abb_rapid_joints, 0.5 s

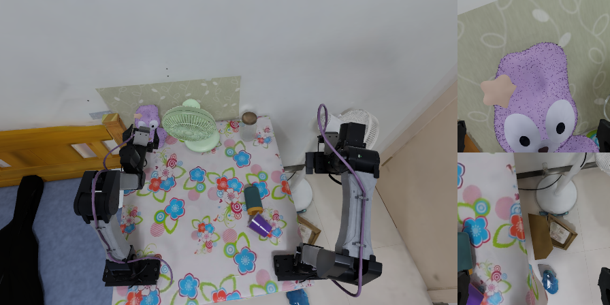R joints -14 74 91 -79 -6 -11, 272 -359 606, 47 0 -88, -2 -100 -1, 90. L joints 0 114 48 67 1 19, 524 303 492, 100 -3 3, -2 -95 -32, 90. Camera -119 -37 1312, 53 -2 -85, -3 -100 0
T_ROB_R: MoveAbsJ [-13.6,74.4,90.7,-79.4,-6.3,-10.9], vmax, fine, tool0;
T_ROB_R: g_MoveTo 89.6;
T_ROB_L: MoveAbsJ [-0.2,113.6,48.2,67.3,1.4,18.9], vmax, fine, tool0;
T_ROB_L: g_MoveTo 89.6;

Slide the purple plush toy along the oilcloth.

T_ROB_L: MoveAbsJ [0.5,120.7,53.6,78.5,2.5,18.7], vmax, fine, tool0;
